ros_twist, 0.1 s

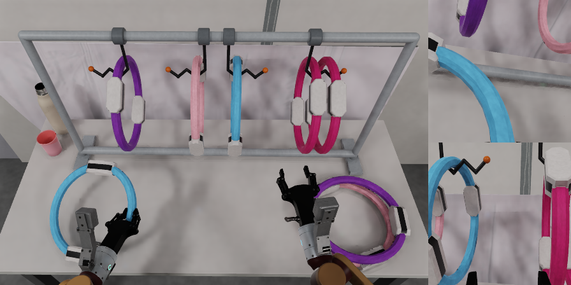R 480 -202 268, 98 13 13, 14 -99 -2, 56. L 451 230 127, 92 -26 -28, -20 -95 22, 23. Camera 1 1 1008, 62 -1 -79, -2 -100 -1

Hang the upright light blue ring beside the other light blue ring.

right_twist: {linear: {x: -0.099, y: 0.154, z: -0.063}, angular: {x: 0.05, y: -0.28, z: 0.27}}
right_gripper: {position: 0.056}
left_twist: {linear: {x: -0.061, y: -0.193, z: 0.154}, angular: {x: -0.60, y: -0.61, z: -0.01}}
left_gripper: {position: 0.000}
